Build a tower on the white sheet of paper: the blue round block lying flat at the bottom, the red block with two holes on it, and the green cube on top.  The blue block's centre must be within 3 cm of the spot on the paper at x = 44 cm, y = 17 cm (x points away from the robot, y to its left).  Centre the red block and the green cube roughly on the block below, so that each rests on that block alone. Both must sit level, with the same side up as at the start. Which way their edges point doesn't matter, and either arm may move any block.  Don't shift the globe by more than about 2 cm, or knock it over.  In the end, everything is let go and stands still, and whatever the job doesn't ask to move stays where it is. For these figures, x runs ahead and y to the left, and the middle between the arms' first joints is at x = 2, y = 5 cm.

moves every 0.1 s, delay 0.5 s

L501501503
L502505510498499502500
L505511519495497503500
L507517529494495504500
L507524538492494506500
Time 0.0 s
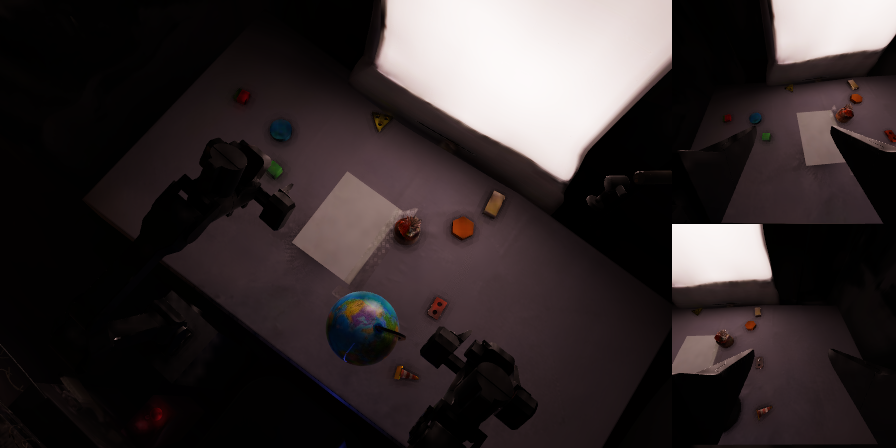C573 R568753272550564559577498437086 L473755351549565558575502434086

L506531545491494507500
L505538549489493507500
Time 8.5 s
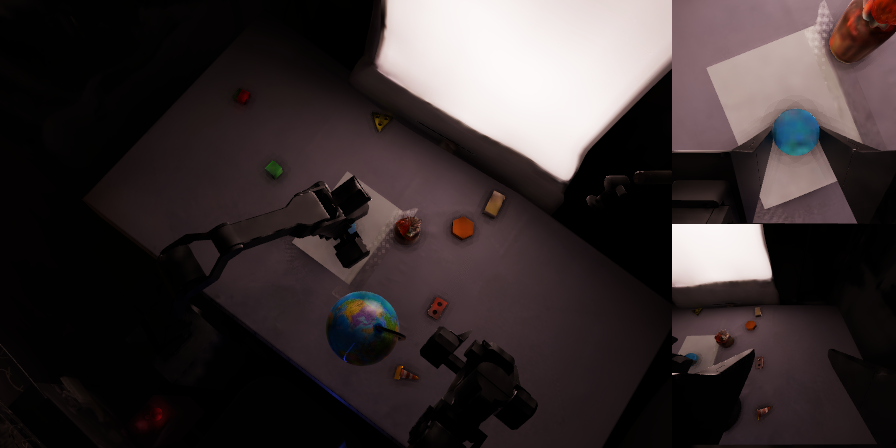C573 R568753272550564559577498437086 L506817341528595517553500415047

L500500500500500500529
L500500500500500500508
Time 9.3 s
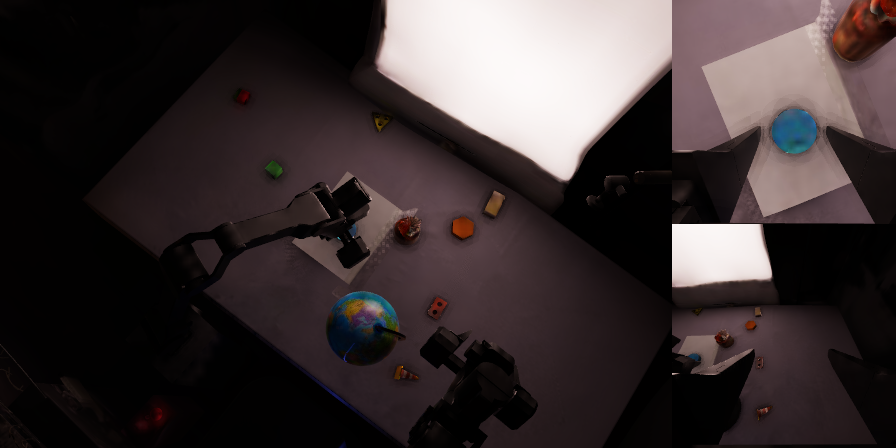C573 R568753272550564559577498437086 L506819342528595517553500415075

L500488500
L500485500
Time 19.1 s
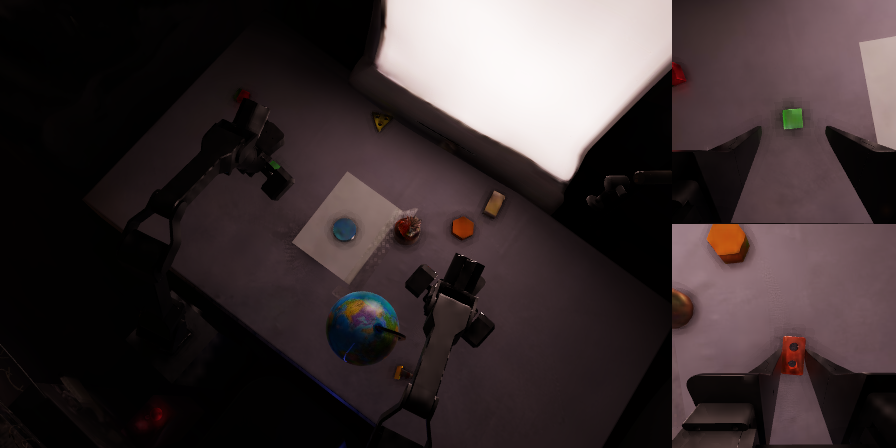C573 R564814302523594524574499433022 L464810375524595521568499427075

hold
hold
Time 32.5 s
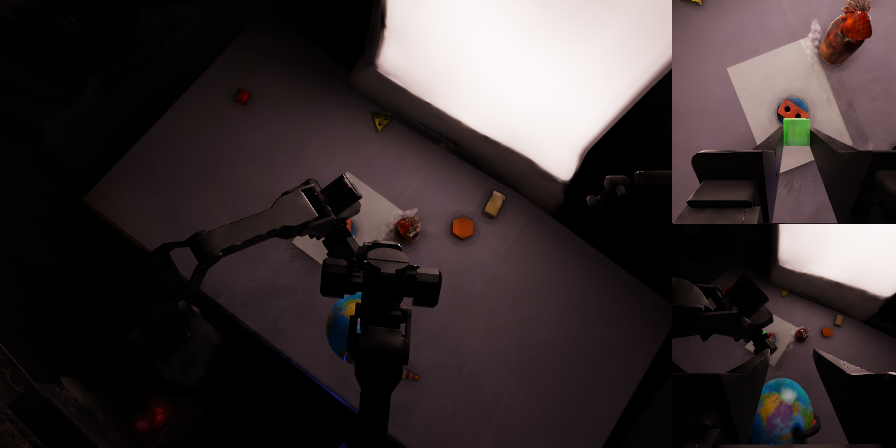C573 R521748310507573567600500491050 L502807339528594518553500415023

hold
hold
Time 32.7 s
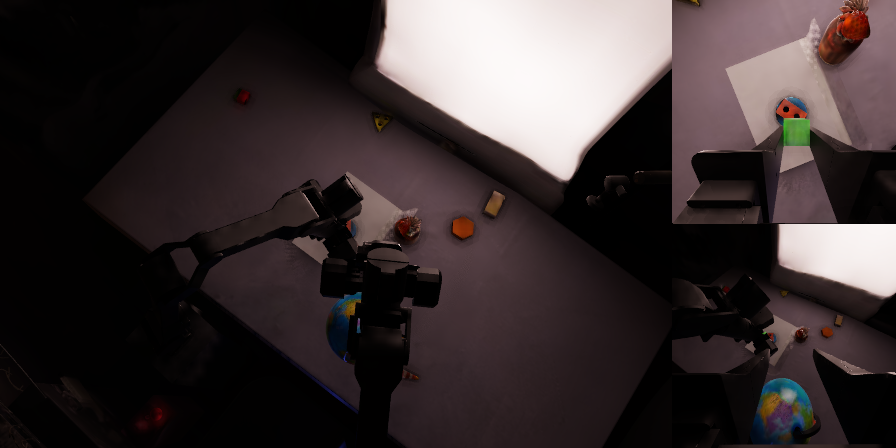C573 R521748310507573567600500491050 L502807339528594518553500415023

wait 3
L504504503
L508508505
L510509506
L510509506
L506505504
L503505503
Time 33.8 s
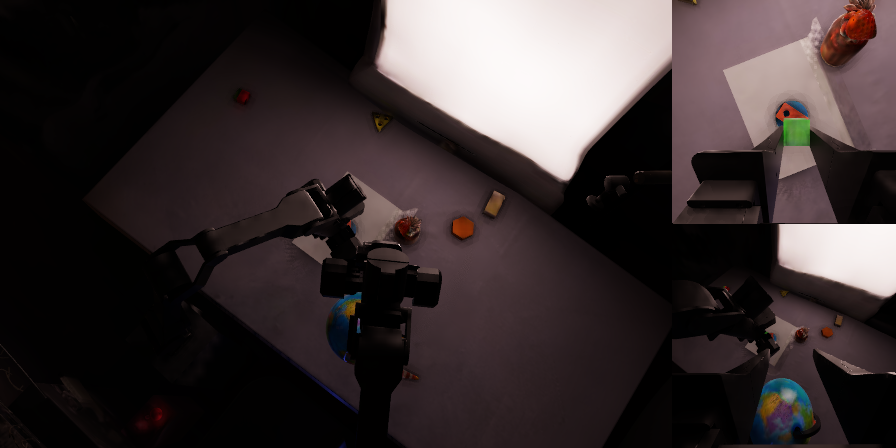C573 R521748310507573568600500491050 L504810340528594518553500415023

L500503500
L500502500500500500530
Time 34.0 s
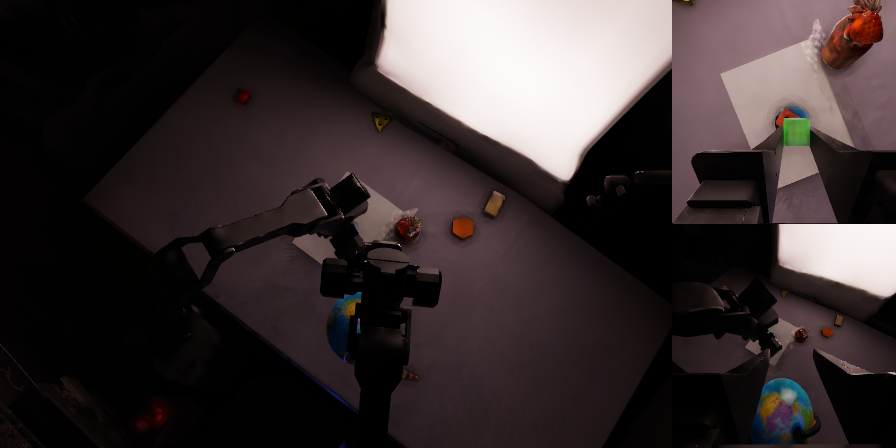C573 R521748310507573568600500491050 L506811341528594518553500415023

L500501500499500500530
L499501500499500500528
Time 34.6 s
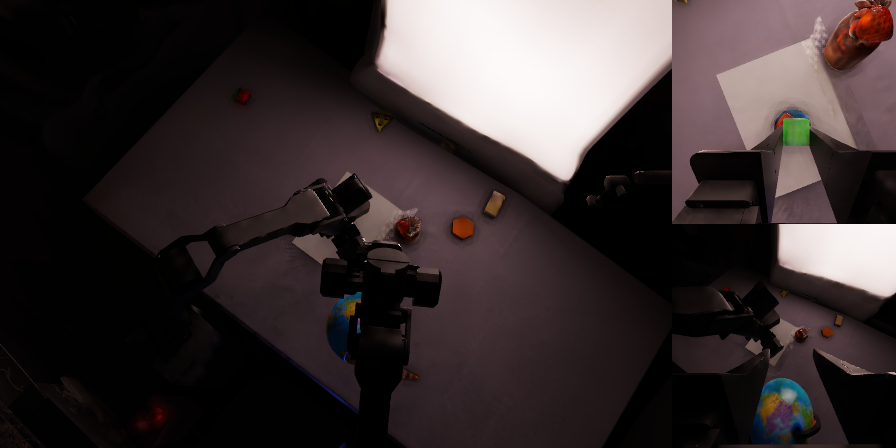C573 R521748310507573568600500491050 L507813342528594518553500415034

hold
L500494500
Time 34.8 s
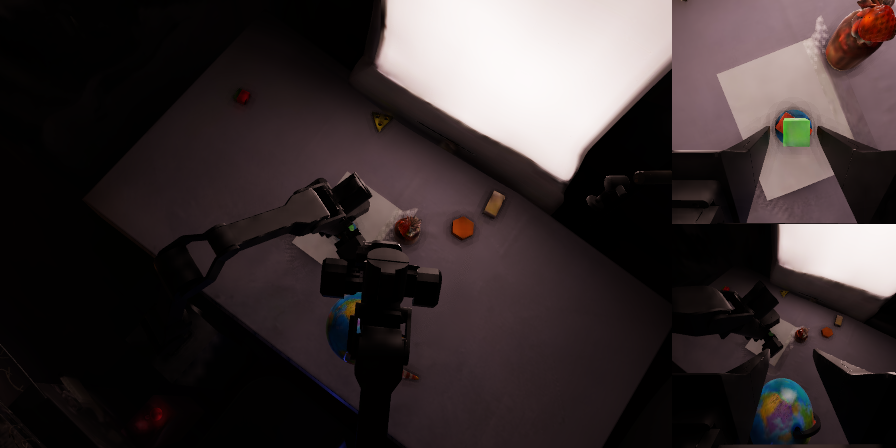C573 R521748310507573568600500491050 L506813342528594518553500415053

L499488499
L500485500
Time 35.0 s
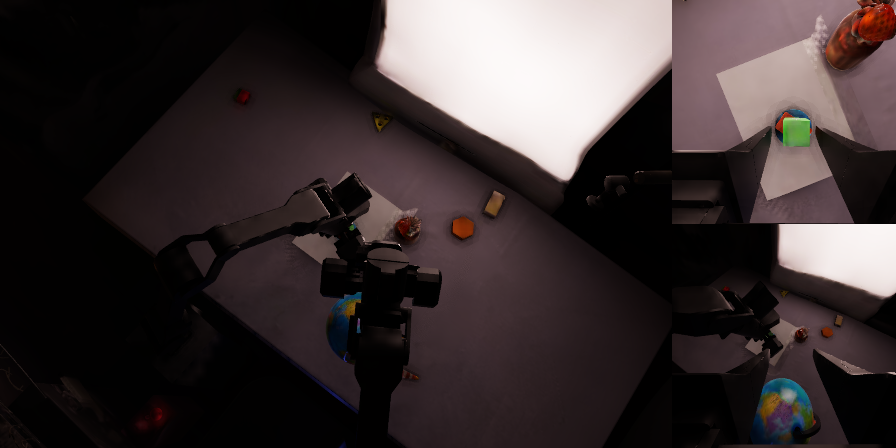C573 R521748310507573568600500491050 L506813342528594517553500415051

L500488500
L498489499500499499535
L495488497500500500535
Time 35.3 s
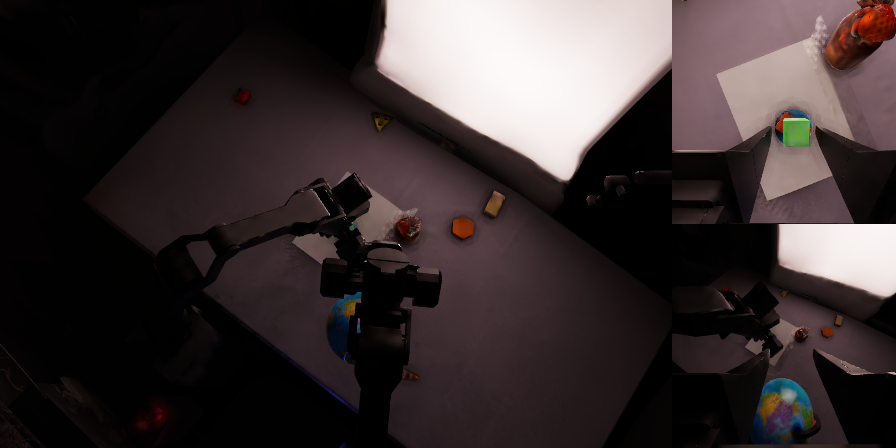C573 R521748310507573568600500491050 L506813342528594517553500415051

L494487496500500500522
L494487496
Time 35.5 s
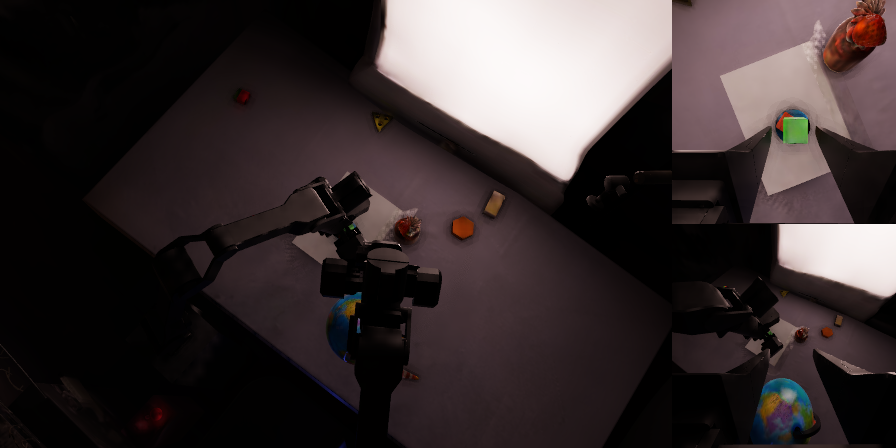C573 R521748310507573568600500491050 L506811342528594517553500415051

L494487496
L494486496
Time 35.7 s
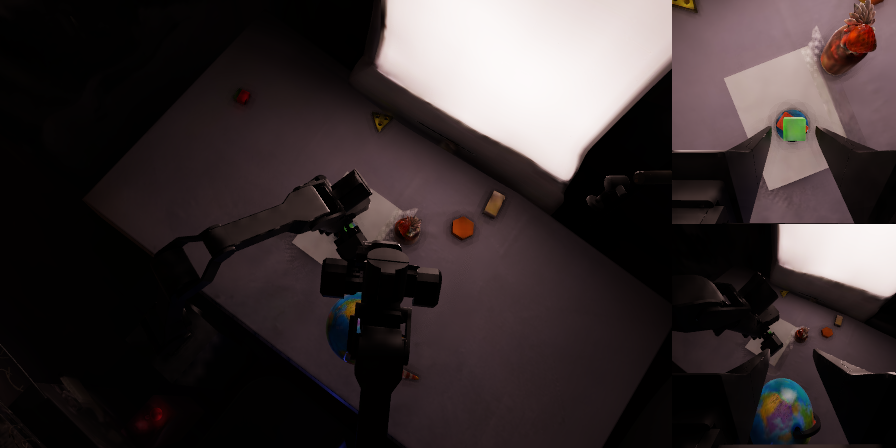C573 R521748310507573568600500491050 L506808342528594518553500415058

L495488497
L495489497
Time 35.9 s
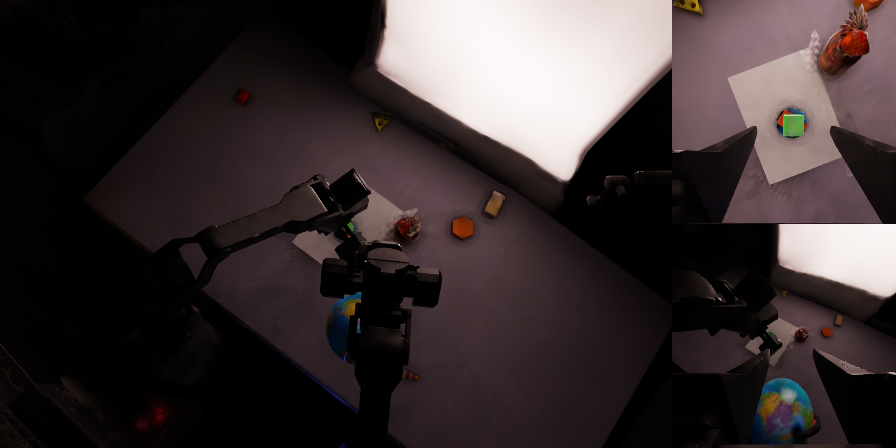C573 R521748310507573568600500491050 L505806341528594518553500415087

L495488496
L494487496
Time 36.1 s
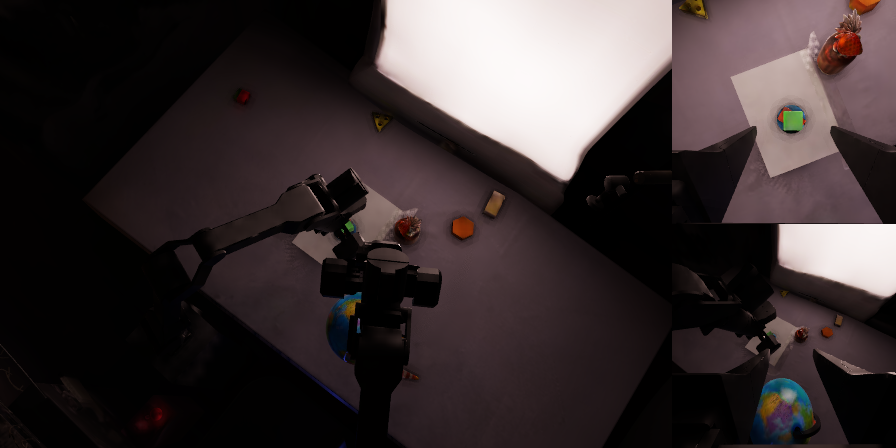C573 R521748310507573568600500491050 L504803340528594518553500415086

L494487496
L494487496
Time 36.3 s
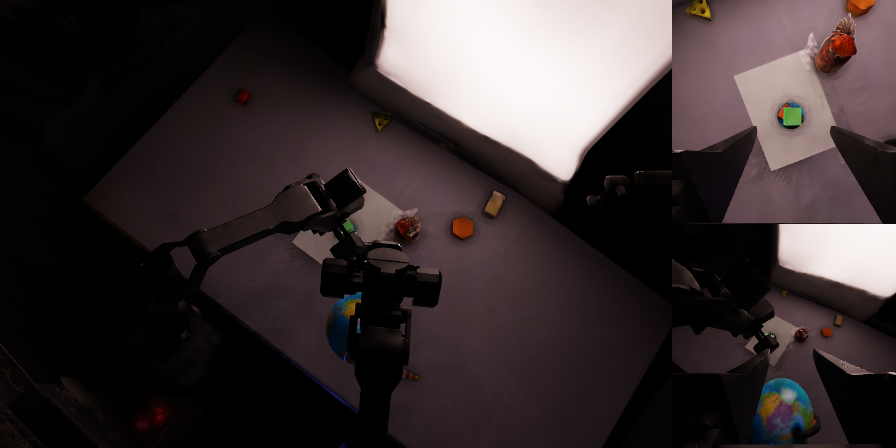C573 R521748310507573568600500491050 L503801340528594518553500415086

L494486496
L495489497
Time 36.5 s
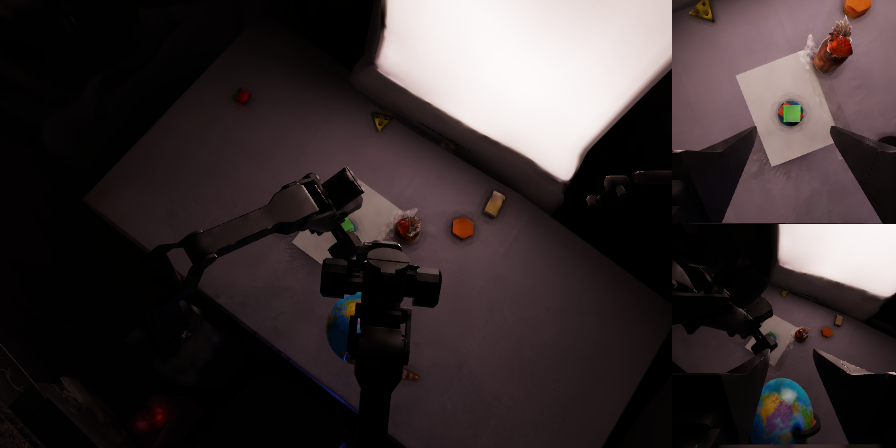C573 R521748310507573568600500491050 L502799339528594518553500415086

L497494498
hold
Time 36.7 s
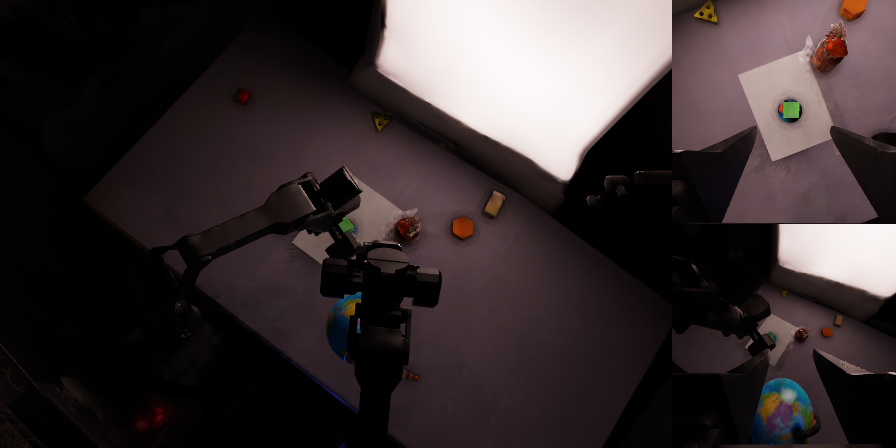C573 R521748310507573568600500491050 L501796338528594518553500415086

hold
hold
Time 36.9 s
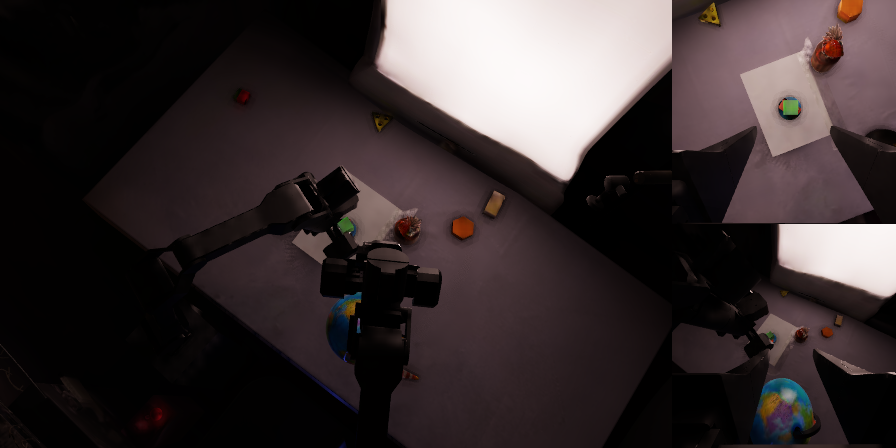C573 R521748310507573567600500491050 L500793337528594518553500415086

hold
hold
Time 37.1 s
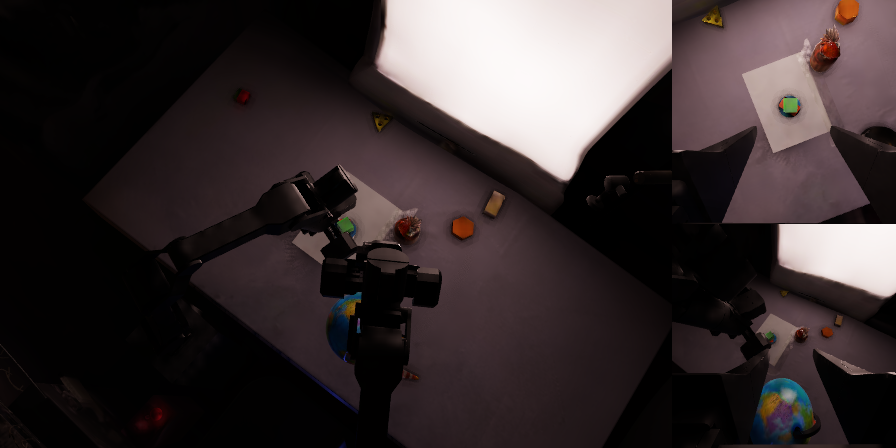C573 R521748310507573567600500491050 L499791337528594518553500415086

hold
hold
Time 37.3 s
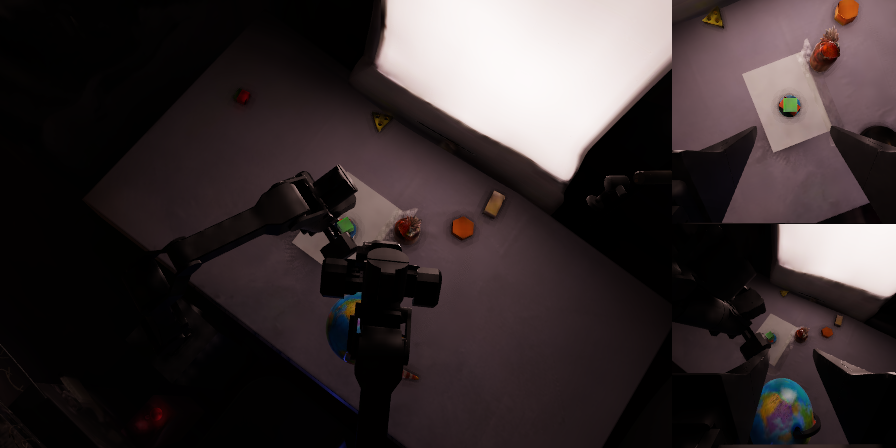C573 R521748310507573567600500491050 L499791337528594518553500415086

hold
hold
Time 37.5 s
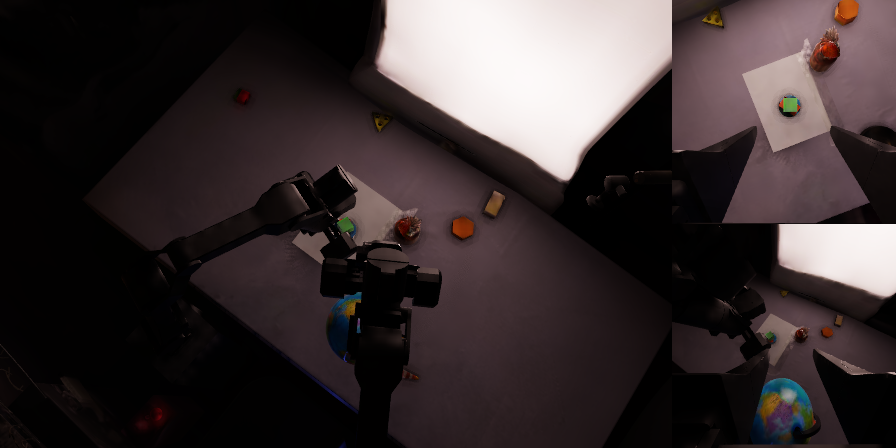C573 R521748310507573567600500491050 L499791337528594518553500415086

hold
hold
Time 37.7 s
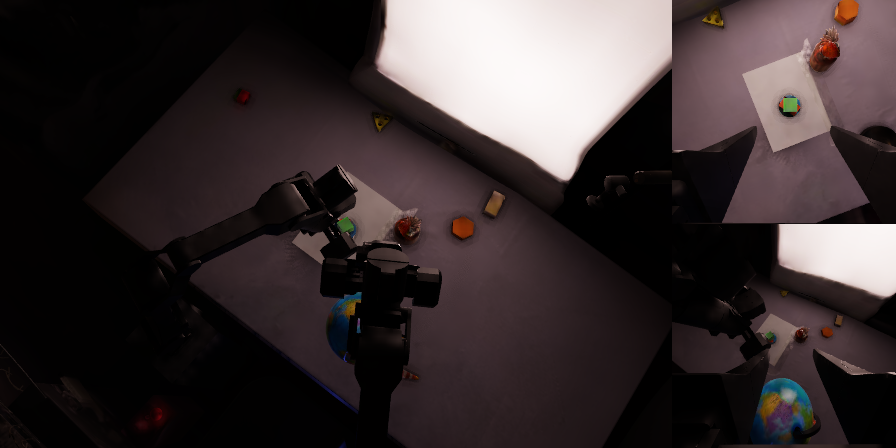C573 R521748310507573567600500491050 L499791337528594518553500415086

hold
hold
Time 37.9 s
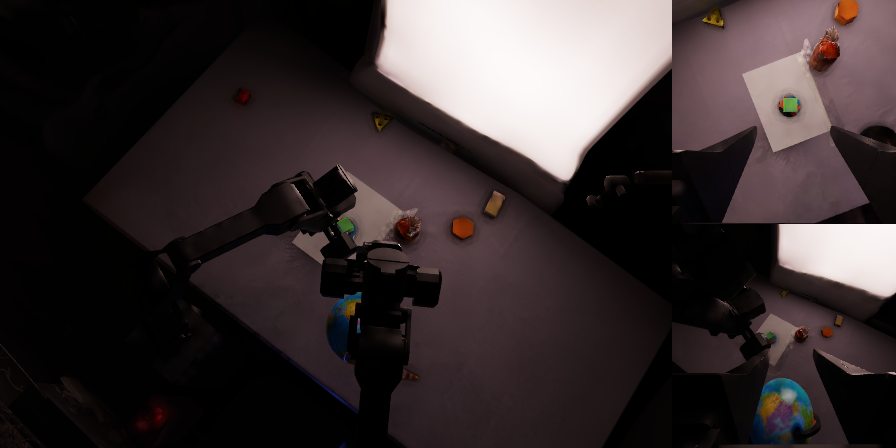C573 R521748310507573568600500491050 L499791337528594518553500415086

done
